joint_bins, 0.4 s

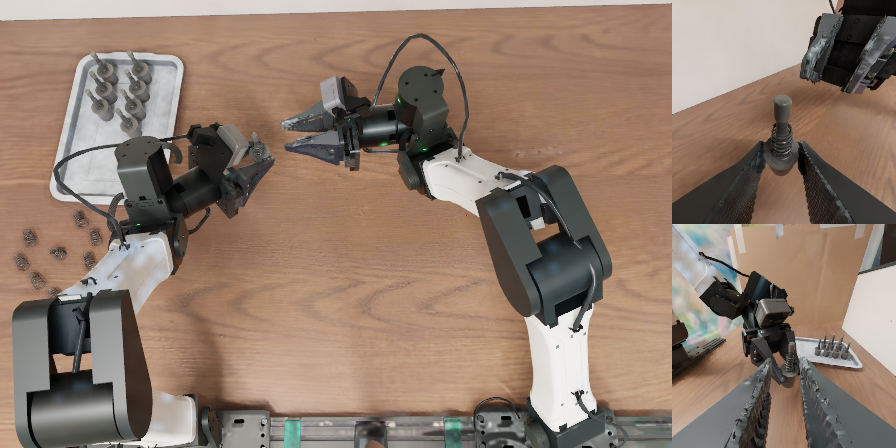R joints 25 128 77 53 -72 1, 396 104 199, -11 99 1, 99 11 3, 31. L joints 6 94 40 23 51 24, 395 161 142, 62 -72 -33, -75 -66 2, 26. Camera 24 24 895, 33 3 -94, -1 -100 -3

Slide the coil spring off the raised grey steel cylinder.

128 127 128 122 128 124 82 129 128 129 125 127 129 42
